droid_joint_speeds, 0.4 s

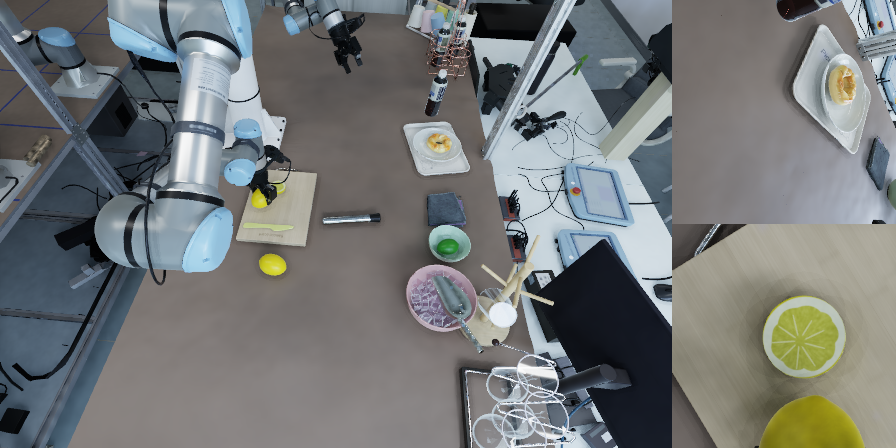R joints -1 -110 127 -65 89 32, 117 -372 51, -1 -2 -100, 85 -52 0, 63. L joints -26 -96 -119 -139 -86 -119, 412 188 223, 49 -51 -71, 49 -51 70, 88. Camera 428 -1129 1017, -3 57 -82, 100 8 1

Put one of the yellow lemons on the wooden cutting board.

[0.00, -0.02, 0.03, -0.01, 0.00, 0.00, 0.13, 0.00, 0.00, 0.00, 0.00, 0.00, 0.00, 0.00]
